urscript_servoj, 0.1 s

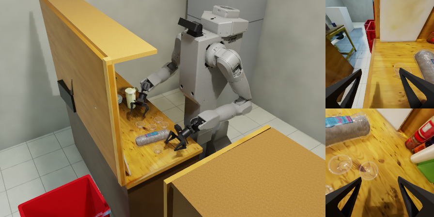R joints 16 -36 13 124 7 -48 32, 442 -173 92, 56 36 -74, 73 -65 23, 89. L joints -31 4 3 -125 4 26 1, 442 248 104, 92 -1 -38, -1 -100 0, 90. Camera 1227 1330 1292, -46 -69 -56, -83 56 0
servoj([0.2708, -0.6296, 0.2199, 2.1713, 0.1180, -0.8387, 0.5525]) # right
rq_move(3) # right
servoj([-0.5475, 0.0645, 0.0496, -2.1774, 0.0744, 0.4569, 0.0211]) # left
rq_move(1) # left

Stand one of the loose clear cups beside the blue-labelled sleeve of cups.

servoj([0.1435, -0.7221, 0.3136, 2.1314, 0.1506, -0.8790, 0.7122]) # right
rq_move(2) # left
